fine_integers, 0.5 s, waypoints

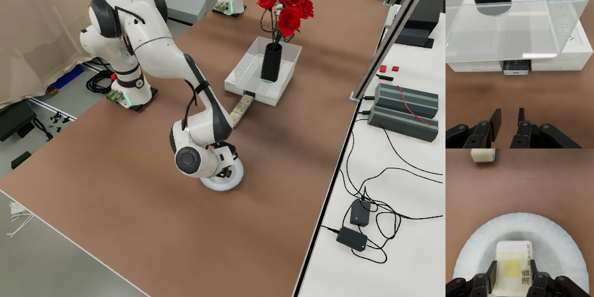R 588 -724 47, -3 51 -86, 100 2 -3, 46. L 491 142 73, 1 -65 -76, -100 -2 1, 27. Camera 855 -1141 872, -30 50 -81, 87 49 -2
58770,-72409,4682,-18960,-19162,-4960,4631,49084,14208,7303,18358,-17933,6629,2749

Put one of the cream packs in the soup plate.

59506,-72986,3631,-19001,-19380,-5021,4698,49079,14185,7305,18353,-17916,6629,2832
